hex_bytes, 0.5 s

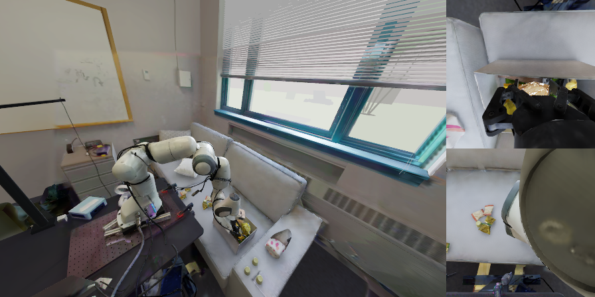R 119 988 608, 0 100 0, -62 0 79, 78. Camera 1075, 3 45 89, 100 -6 0

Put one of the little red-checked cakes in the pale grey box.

7EC8255CA800800800000
